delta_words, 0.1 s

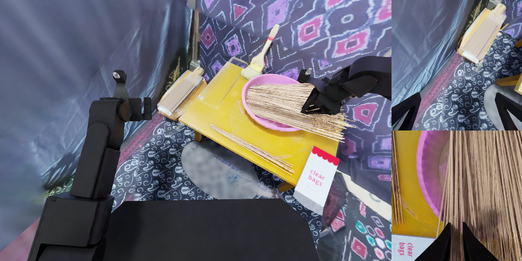R 349 443 334, -24 96 12, 50 2 86, 14. L -206 463 358, -1 75 66, 100 0 1, 99. Base. Camera 805, 0 86 50, 100 0 0

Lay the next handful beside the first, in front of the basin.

R left 1 up 1 tipaway 0 close 4 L right 0 tipaway 0 open 1 B500500500
